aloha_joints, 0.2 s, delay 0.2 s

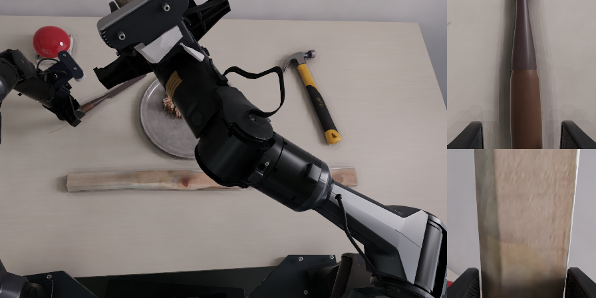R joints 57 94 -106 -58 45 40, 326 51 506, 89 44 -14, 46 -85 26, 49. L joints 2 125 -83 -23 48 71, 441 262 37, 15 -26 -95, -81 -58 3, 44. Camera -8 1 854, 37 -11 -92, -6 -99 9
[0.030, 2.188, -1.440, -0.395, 0.833, 1.243, 0.45, 0.996, 1.636, -1.854, -1.009, 0.778, 0.694, 0.50]

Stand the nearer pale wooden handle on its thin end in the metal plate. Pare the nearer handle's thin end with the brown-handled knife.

[0.119, 2.118, -1.305, -0.730, 0.780, 1.556, 0.46, 1.070, 1.533, -1.754, -0.835, 0.962, 0.319, 0.08]
